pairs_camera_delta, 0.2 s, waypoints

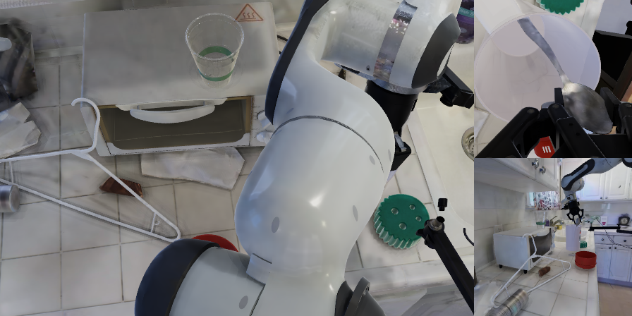R 207 11 948, -10 73 67, 32 67 -67, 44. Camera 1076, 0 -46 -89

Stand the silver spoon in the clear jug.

position x=+1 y=-11 z=+29 rotation rx=+0.4 ry=-5.4 rz=-0.1 grip=-25
